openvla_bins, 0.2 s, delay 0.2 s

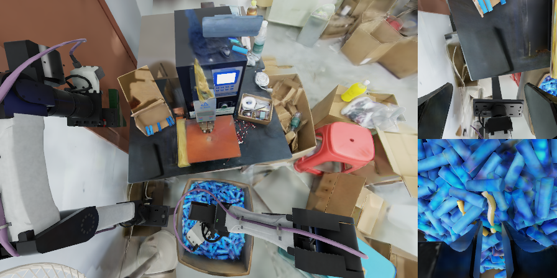R 19 339 669, -22 60 77, -71 -64 30, 23. L -311 -53 481, 3 -9 100, 100 3 -3, 87. Camera 728, -3 -39 -92

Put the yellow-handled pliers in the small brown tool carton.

128 130 132 128 128 129 70 128 128 128 128 128 128 255
